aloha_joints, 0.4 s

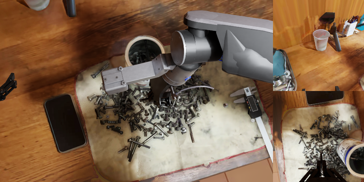R joints 102 35 -108 -103 53 51 46, 366 -30 154, -4 24 -97, 100 6 -3, 3. L joints 8 19 -21 -116 1 54 -42, 466 331 127, 79 -21 -58, -25 -97 1, 70. Camera 115 37 1056, 29 -3 -96, -12 -99 0
[0.135, 0.329, -0.374, -2.030, 0.022, 0.937, -0.730, 1.00, 1.786, 0.603, -1.892, -1.796, 0.929, 0.886, 0.808, 0.05]

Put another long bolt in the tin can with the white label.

[0.135, 0.329, -0.374, -2.030, 0.022, 0.937, -0.730, 1.00, 1.917, 0.383, -2.006, -1.501, 0.768, 0.693, 1.105, 0.00]
